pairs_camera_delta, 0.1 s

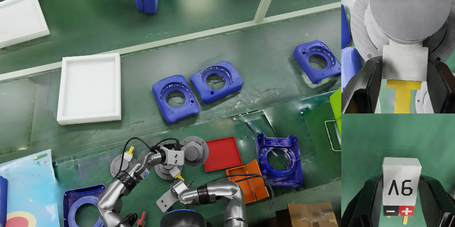R 35 330 1089, 3 44 90, -62 -69 36, 31. L 41 149 1054, 71 -4 70, -1 100 6, 38. Camera 1167, 0 -42 -91

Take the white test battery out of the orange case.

R: position x=-6 y=+1 z=+7 rotation rx=+0.9 ry=+0.1 rz=+2.2 grip=-31 | L: position x=+0 y=+0 z=+0 rotation rx=+0.0 ry=+0.1 rz=-0.1 grip=-38
